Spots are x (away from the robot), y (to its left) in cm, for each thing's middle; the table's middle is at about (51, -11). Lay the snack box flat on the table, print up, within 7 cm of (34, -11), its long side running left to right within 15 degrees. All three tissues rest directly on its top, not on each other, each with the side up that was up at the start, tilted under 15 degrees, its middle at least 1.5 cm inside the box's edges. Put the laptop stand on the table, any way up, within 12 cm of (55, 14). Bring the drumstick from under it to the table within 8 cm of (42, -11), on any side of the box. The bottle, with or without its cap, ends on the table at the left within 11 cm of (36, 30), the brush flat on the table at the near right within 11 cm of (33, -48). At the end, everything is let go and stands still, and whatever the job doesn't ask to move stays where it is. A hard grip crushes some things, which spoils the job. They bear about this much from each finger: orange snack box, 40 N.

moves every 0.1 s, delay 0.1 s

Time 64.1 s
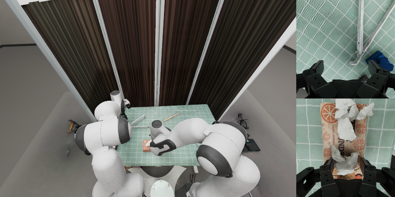C547 R510754349500600500502500400058e565609290 L435735406500600500561500421085e452613305

R500500500500500500507
hold
hold
R500489500
R500477500
R506469510499498500477
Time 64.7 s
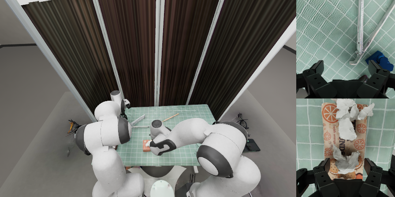C547 R510750350500600501502501400065e566609289 L435735406500600500561500421085e452613305

R512470519499496500477
R524485541499493500481
R531496553499491500490
R534505559499491500500
R531508558499490500500
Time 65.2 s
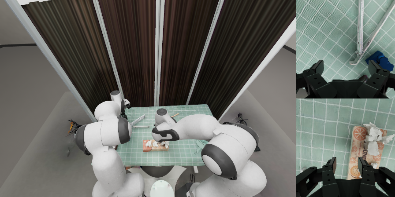C547 R523743372500600500515500401042e570609291 L435735406500600500561500421085e452613305

R529508556500490500500
R530508557500490500500
R531509558499490500500
R530509557499491500500
R529508557500491500500
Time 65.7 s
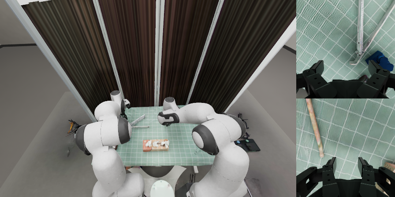C547 R539748402500600500533500406042e571619310 L435735406500600500561500421085e452613305

R530508557500490500500
R526512550499491500500
R522516543499493500500
R509518522499496500500
R501517508
